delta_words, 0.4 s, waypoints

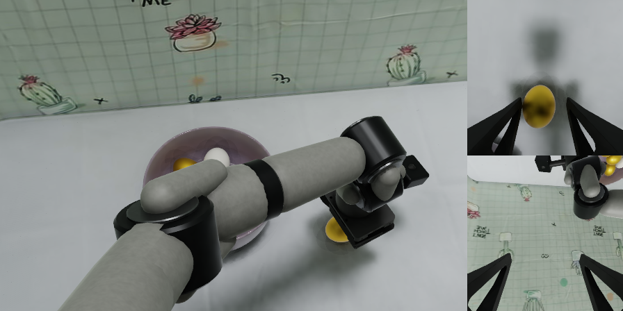R 274 448 315, -18 60 78, -98 -3 -21, 89. L 183 812 390, 12 99 4, 45 -2 -89, 58. Camera 848, 0 84 54, 100 0 0

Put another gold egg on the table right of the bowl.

R close 1 L left 54 up 62 away 12 tipnear 2 cw 4 open 1
